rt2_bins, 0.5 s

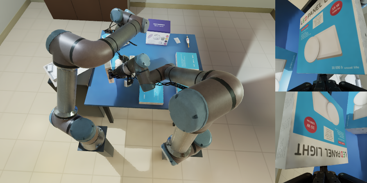R 357 214 192, 13 67 -73, 20 -74 -64, 0. L 554 264 195, -45 51 -73, -20 74 64, 0. Camera -189 28 986, 49 1 -87, 5 -100 2

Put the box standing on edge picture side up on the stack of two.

0 131 126 129 125 126 129 254 131 127 128 127 128 129 255
